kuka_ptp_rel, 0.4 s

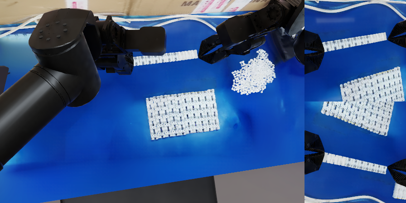R joints -24 -36 53 -83 19 9 61, 343 -130 16, -11 39 -91, 96 27 0, 0. L joints -26 33 -61 -90 -16 28 -55, 337 58 17, -6 -40 -91, -99 17 0, 0. Camera 173 181 858, 8 -19 -98, -13 -97 18

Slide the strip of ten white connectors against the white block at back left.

R: PTP_REL {A1 -1.14, A2 3.32, A3 2.02, A4 0.13, A5 1.86, A6 1.05, A7 1.16}
L: PTP_REL {A1 4.60, A2 5.53, A3 2.78, A4 -5.10, A5 1.47, A6 0.37, A7 2.49}
